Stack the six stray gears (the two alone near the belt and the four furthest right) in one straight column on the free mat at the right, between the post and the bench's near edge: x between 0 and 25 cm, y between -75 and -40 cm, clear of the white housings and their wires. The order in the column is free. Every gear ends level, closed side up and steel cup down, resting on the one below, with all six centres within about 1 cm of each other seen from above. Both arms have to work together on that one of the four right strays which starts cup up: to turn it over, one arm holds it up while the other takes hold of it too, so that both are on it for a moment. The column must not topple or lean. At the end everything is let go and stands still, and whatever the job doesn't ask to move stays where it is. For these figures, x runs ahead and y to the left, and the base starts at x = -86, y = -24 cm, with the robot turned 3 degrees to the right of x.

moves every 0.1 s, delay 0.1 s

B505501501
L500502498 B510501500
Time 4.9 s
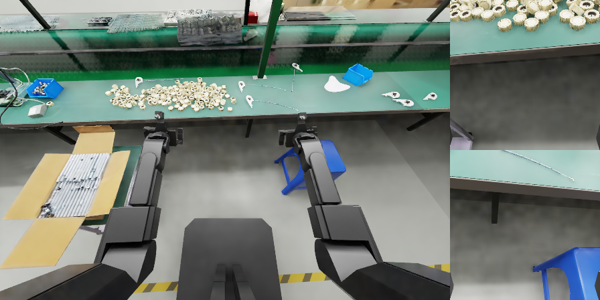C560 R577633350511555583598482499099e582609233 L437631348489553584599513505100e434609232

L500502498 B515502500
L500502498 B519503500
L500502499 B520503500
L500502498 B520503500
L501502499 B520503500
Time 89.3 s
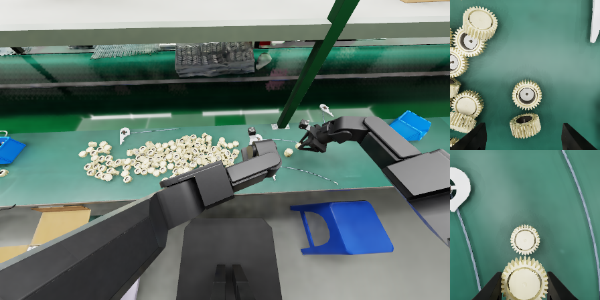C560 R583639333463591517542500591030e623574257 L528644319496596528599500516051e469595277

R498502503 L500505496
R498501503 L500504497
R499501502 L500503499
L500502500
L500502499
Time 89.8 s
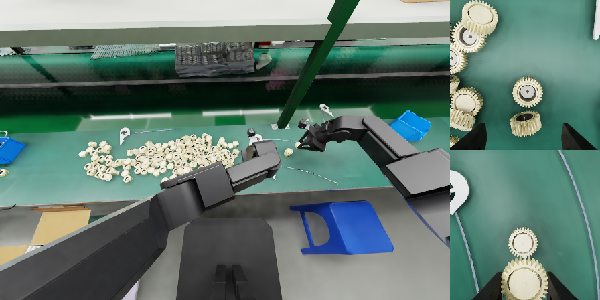C560 R582639334463591517542500591030e623575258 L528645319496596527598499517051e469595276

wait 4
R499504500 L500501500500502500500
R498507500 L501501500499504500500
R495513501 L500501502498508500500
R493518501 L500499504498512501500
R492520501 L496502506499512501500
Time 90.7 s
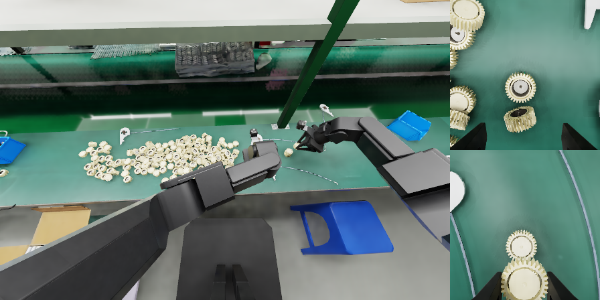C560 R581643334463591518542499591030e621576259 L530647317499597523600500508051e468595277

R494518501 L495500511501511501500
R497514501 L497499510501509500500
R500508500 L499496509502505500500
R500507500 L499498508502503500500e496493512
R499507501 L499501509502504500500e496492512
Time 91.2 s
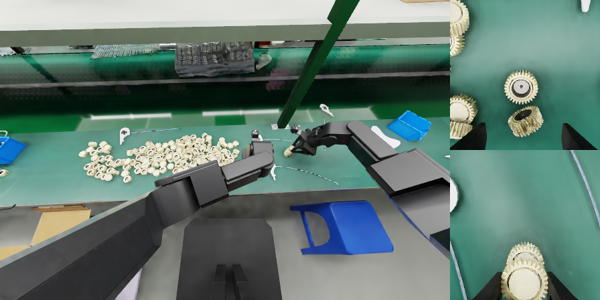C560 R579649335463591518542499591030e618578261 L531649316502598519600499496051e465595278

R497509501 L496501512503504502500
R497508501500500500490 L495503510502502502500
R499506500500500500504 L495505509
R500505500 L496507508
R500504500 L497505507
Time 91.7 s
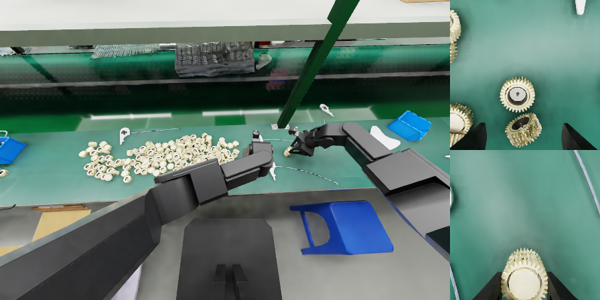C560 R578651335463591518541499591030e617579262 L530651319502598522600500492051e465594279

R500502500 L497502504
L498500505
L498500505
L498500504
L498499504
L498499504
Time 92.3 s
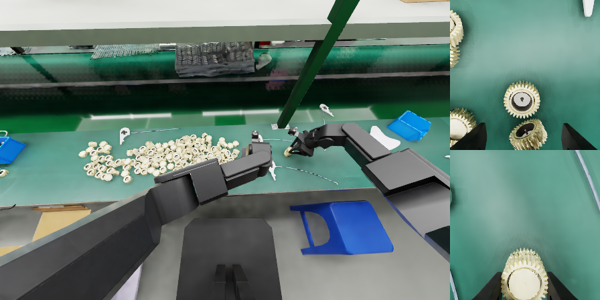C560 R578652335463591518542499591030e617579262 L529652319501598521600501493051e465594280

L499499504
L500499504
L500499503
hold
hold
hold
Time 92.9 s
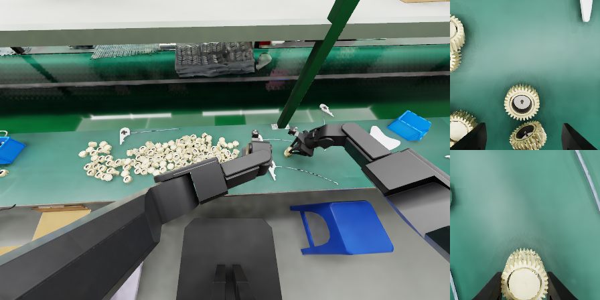C560 R578652335463591518542499591030e617579262 L529651320501598522600501492051e465593280

hold
R500502500 L500502500
R499503501 L500502500
R499504500 L499503500
R500505500 L499504500
R500505500500500500531 L500504500
R499504500499500500531 L499504500
R500499499499500499520 L499504500
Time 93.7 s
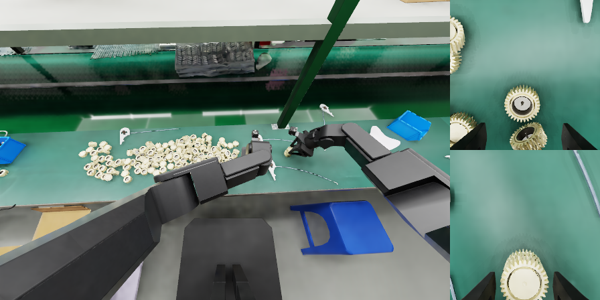C560 R578652336463591518542499591057e617579262 L529652320501598522600501492051e465593280

R499495499 L499504500
R498487500 L499504500
R497481499 L499505499
R495475498503499504500 L499506499
R496474496504499506500 L499507499e498500502
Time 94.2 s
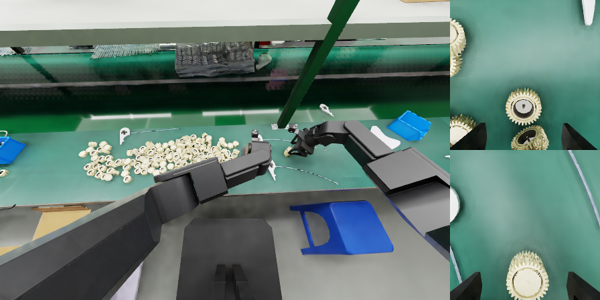C560 R576645336461590518542500591059e618578261 L529652321501597523600501492051e465593280

R492480490505497509500 L499507498e498500502
R485487485505496513500 L498504502
R482492483505496515500 L499505501
R482492484506496516500 L499507500
R485494484506496515500 L499507500
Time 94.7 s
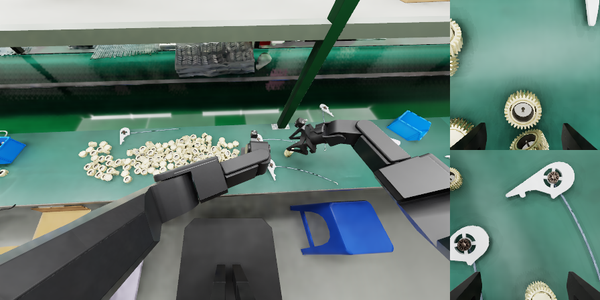C560 R568635333439575524537500593059e621578255 L529654321501598522600500493051e465593280

R484494484506496515500 L498507499
R484494484506497515500 L499507498
R482493484506496516500 L500508497
R480494483506495516500 L500508497
R480494485506496516500 L501508496
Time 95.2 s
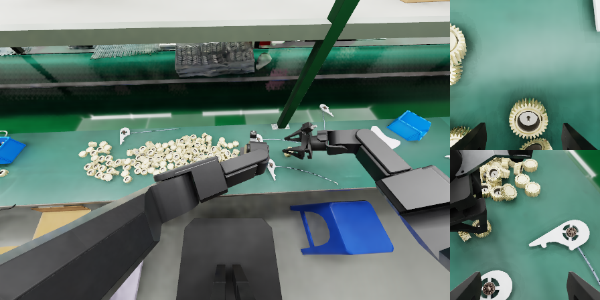C560 R560629328418550528531498595059e621581250 L528655322500597523600502492051e465593280

R476494484506496516500 L502507496
R474494483505495517500 L502507495e500501501
R475494483506495517500 L503506495e500500501
R476494484506496516500 L501505499
R476495482505496516500 L501504501
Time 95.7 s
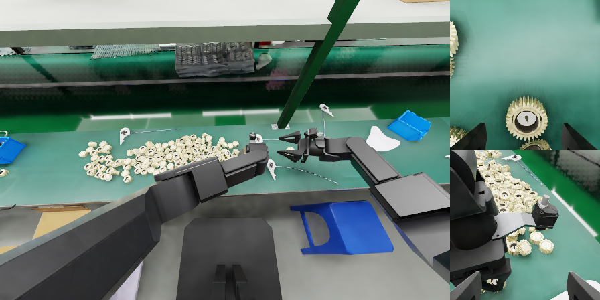C560 R551622324406518527526494596059e618585247 L528657321501598521600500493051e465593280

R474496481505495516500 L501504500
R474496482505495517500 L502503499
R474496482505495517500 L503503499
R482503486502496509500 L503503499
R491509490 L503502498
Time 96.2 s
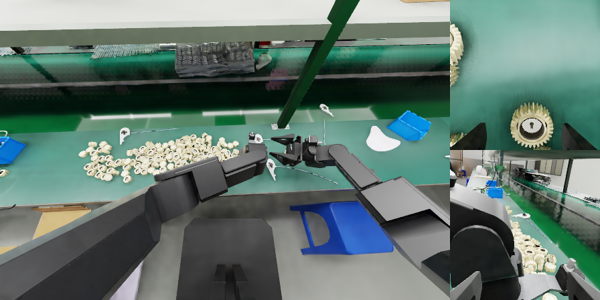C560 R540616319403489520521489597059e615588247 L527658322500598522600501493051e465593281

R498508494 L504502498
R499506495 L504501498
R499506495 L504502498
R499506495 L503502498
R499506495 L501502498
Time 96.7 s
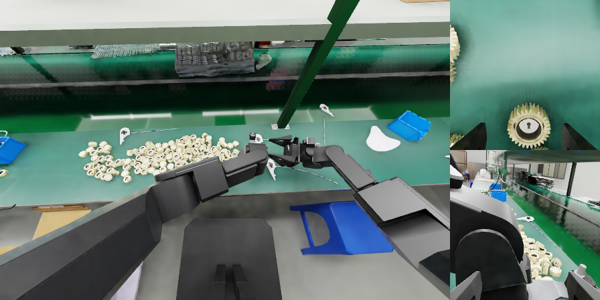C560 R540617318402490520521489597059e614589247 L528658322501598522600501493051e466593280

R499505496 L500502498
R499503498 L500502499
L500502499
L499502499
L500502499
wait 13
R504500500501500502500
R509500500501500504500
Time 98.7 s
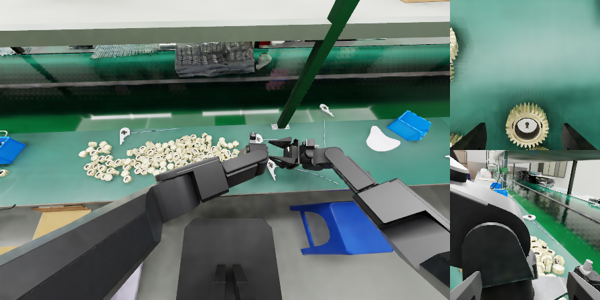C560 R540617317403487519521490597059e614589247 L528658322501598522600501493051e466593280

R520501500502498506500 L500505500
R528502502503498507500 L501507499
R526504506502500503500 L500508498
R524499509503501502500 L501509496
R521498506503500503500 L502508495
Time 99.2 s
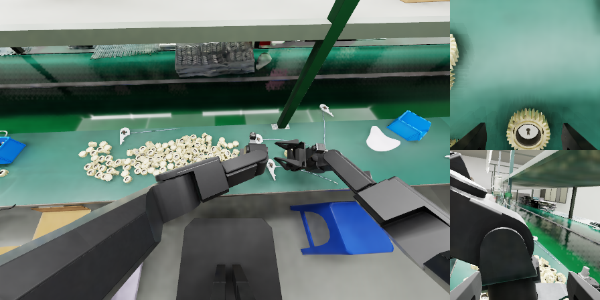C560 R547616315405472515519489598059e615587249 L528659323500597524600502492052e466593280

R519500506502499502500 L502508494
R518500507502500501500 L501508494
R516499508502501500500 L501508495
R514499506502500500500 L501508495
R514499506502500500500 L501508495
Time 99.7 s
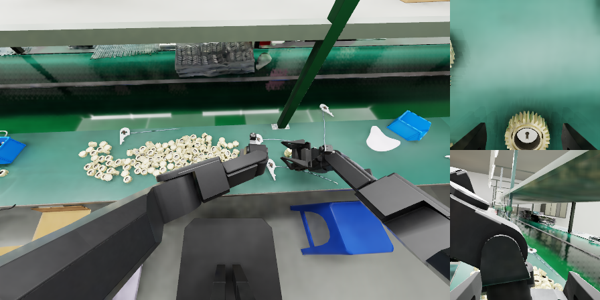C560 R552615315407465513518488598059e616585252 L528660323500597524600502492052e467593280

R514499507502500500500 L502509495e501500501
R514499506502500500500e507489511 L501510495e501500501
R511499507e508489511 L499506500
R510499506 L500504500
R508498506 L501503500
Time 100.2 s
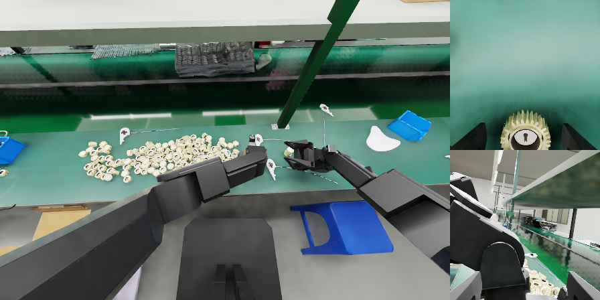C560 R555616315408463511517487598059e617583254 L528662322501598522600500493052e467593280

R506497506 L502502500
R507497506 L501502500
R507497506 L501502500
R505498505
R503500503
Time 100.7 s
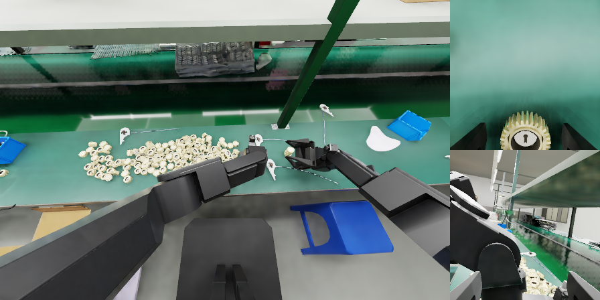C560 R556615316407464512518486597059e618582255 L528662322501598521600501493052e467593280

hold
hold
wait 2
L500501501500501499472
L500501500500501499472
L499501501500500500485
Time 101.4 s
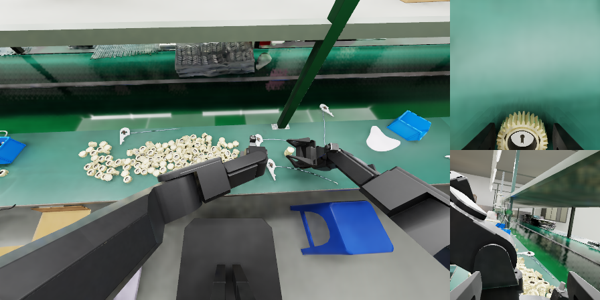C560 R557615317407464512518486597059e618582255 L529663322501598522600500492030e467593280

L500500500500500500494
L499500501500500500494
L500500501500500500494
L500499502500500500504
L500498502
L499494504
L500490504
L501482505
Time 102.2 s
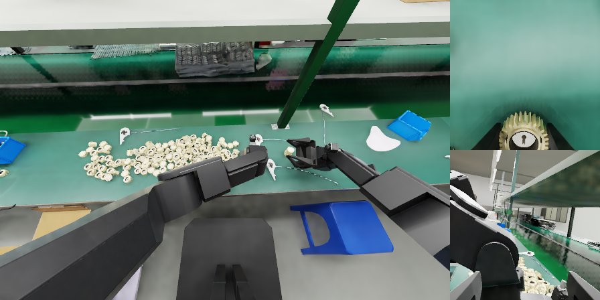C560 R557615317407464512518486597059e618582255 L529661322501598521600501492030e467592281

L499479505
Re503496504 L498475505502501497500
Re503496505 L498473504502502495500
R500502499 L497473502501502491500
R499502499 L495475501501502487500
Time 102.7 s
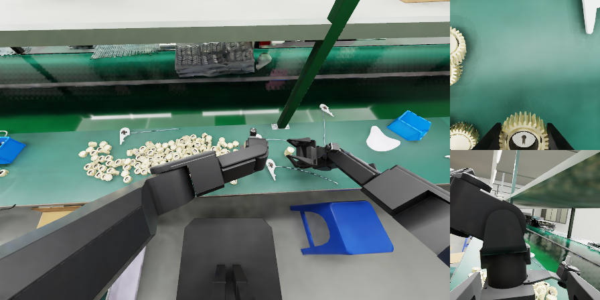C560 R557614316407464511518486597059e619581256 L528650323506598521599496491030e460590283

R499502499 L492478500500502483500
R499502499 L490481497498501480500
R499502499 L489487491497501480500
L489488490497501480500
L489486493497500480500
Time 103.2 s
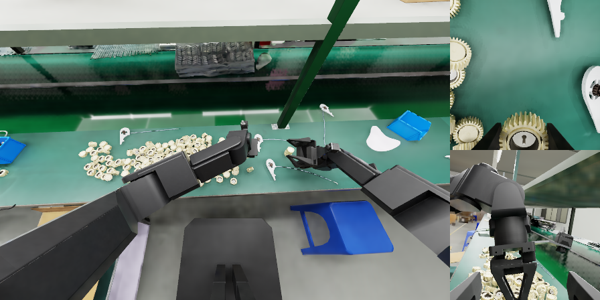C560 R557614317408464512518486597059e619580256 L525640323537591518593465485030e443594278

R499502499e502497504 L487484495498500481500
Re502496505 L486485495498500481500
L486486495498500481500
R501498503 L485488496498500482500
L484488496497500482500
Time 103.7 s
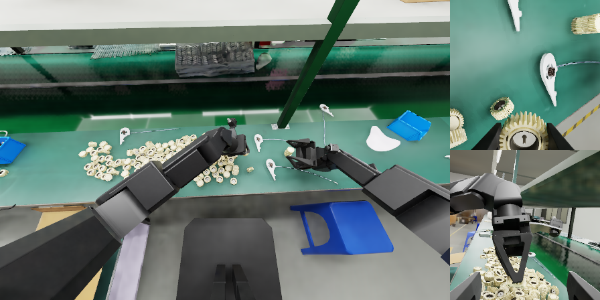C560 R556615316408464512518486597059e619579257 L521631321567573514575436483030e430597267

L484488496497500482500
L483488497498500482500
L483490497498500483500
L482493498497500484500
R495501499 L482495498496500483500
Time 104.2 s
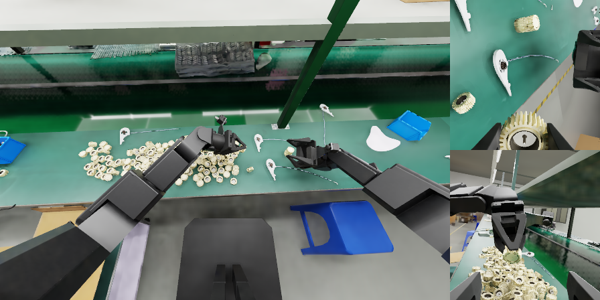C560 R557614316407464512518486597059e619579257 L517619320588546509547414480030e422599258

R491501499 L480497499495499484500e496509477
R480500496 L480499498495499485500e498509478
R468498493 L483496498495499483500
R461496489501499503500 L485498498496500485500
R455498486500498504500e488516495 L485500499496499486500
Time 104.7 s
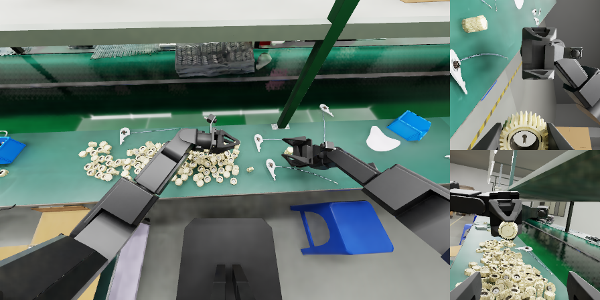C560 R549614317406468514519484597059e618580257 L511611319599517503517403481030e421601252

R461498487499498504500e489514497 L488502499496499489500
R466498489499497503500 L494503498496499491500
R469499491499499503500 L498500497496499490500
R469499490499499503500 L499500497497499491500
R477499490499498503500 L498504497497499494500
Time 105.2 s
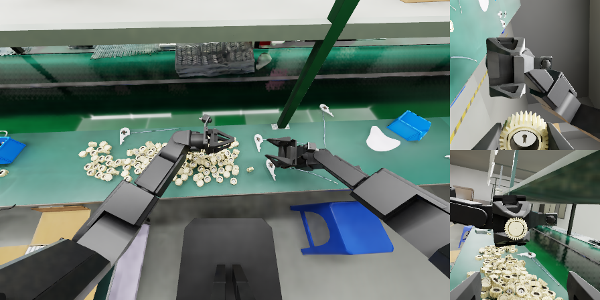C560 R535613315407467513519485597059e615584256 L508607318600499502499402483030e422603250

R482499493 L502505497497499496500
R484499495 L505504496497499496500
R484498495 L507504495497500496500
R485498495 L506505495497500496500
R489499495 L503506496497499497500
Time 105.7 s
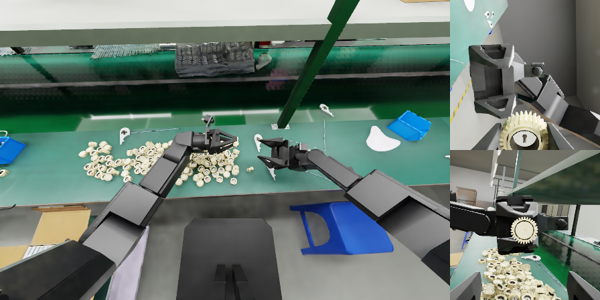C560 R529612315406467512518485597059e612586256 L511606318600493501493402483030e425604249

R491499495 L504507496497499499500
R491500496 L505508495
R490500496 L507506494
R491500496 L507505494
R493500495 L505506494
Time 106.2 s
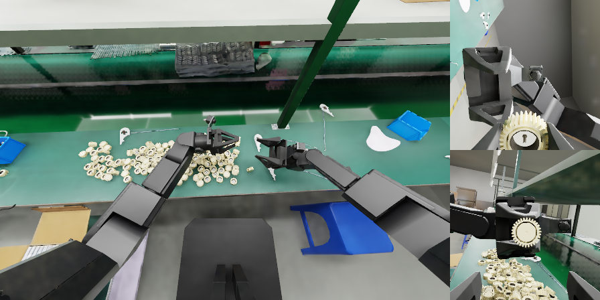C560 R528611315407466512518485597059e612587256 L513605318600492502492402484030e426604249

R494501495 L503507494
R494501495 L502508494
R494501495 L502507494
R494501495 L502506496
R496501496 L501503498
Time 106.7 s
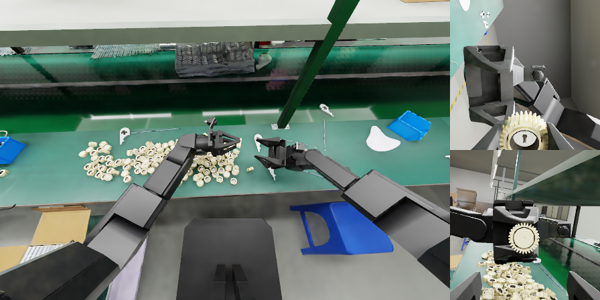C560 R527611314407465512518485597059e611588256 L513607317600492502492401486030e427605248

R498501498 L501502499
L500502499
L500502499
R499502500
hold
R500502500
R501502500
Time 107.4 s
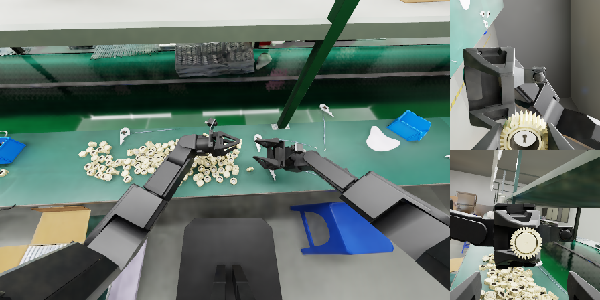C560 R526611313407465512518486597059e610588256 L513607316600492502492401486030e427605248

R501502500
R501502500
R501502500
R501502500
R501502500
R501502500
R501502500
R501502500
R501502500
R500502500
R500502500
hold
R498501501
R496500502
R490498503
R485494504
R487493503
R487492502
R488493504
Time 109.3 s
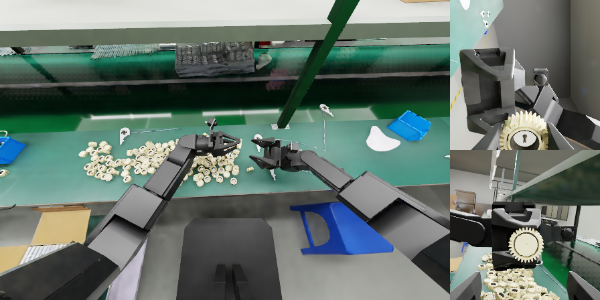C560 R522611314407466513518487597059e609590256 L513607316600492502492401486030e427605248

R487491504
R489492503
R490493503
R490493503
R489491503
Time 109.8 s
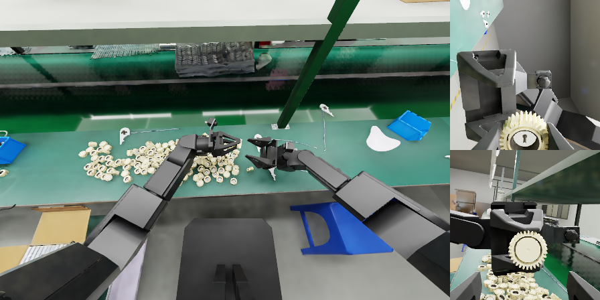C560 R518610314407466513518487598059e607591256 L513607316600492502492401486030e427605248

R492492503
R494493503
R494494503
R494494503
R495493503
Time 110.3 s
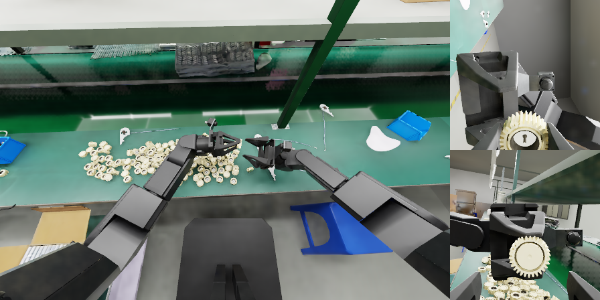C560 R517610314407466513518487598059e606591257 L513607316600492502492401486030e427605248

R496494503
R496494503
R496495503
R496494503
R497495503
R499496503
R500499503
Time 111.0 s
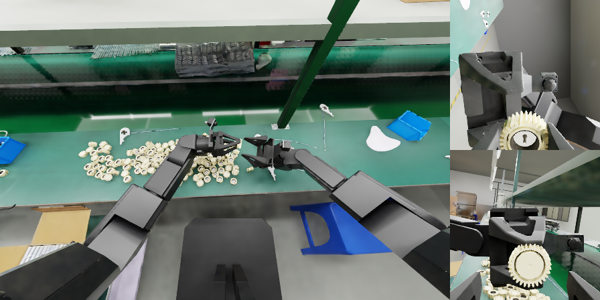C560 R516608315407465512518487598059e606591257 L513607316600492502492401486030e427605248

hold
hold
hold
R500502500
R500502500
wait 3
R500502500 L500502501
hold
R500502500
R500502500 L500502501
L500502501
L500502500
hold
L500502501
R497500500
R495499501
R494498501
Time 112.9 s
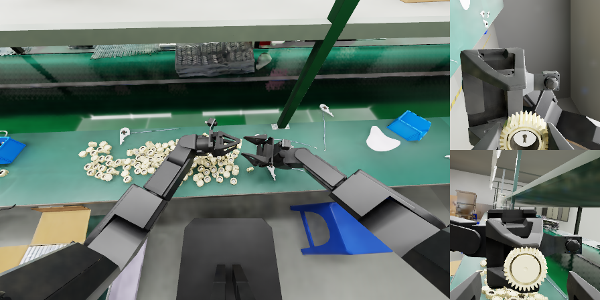C560 R515608315407465512518486597059e605591258 L513607316600492502492401486030e427605248

R493497501
R493497501
R495497500
R497497500501500500464
R499498500501500500464
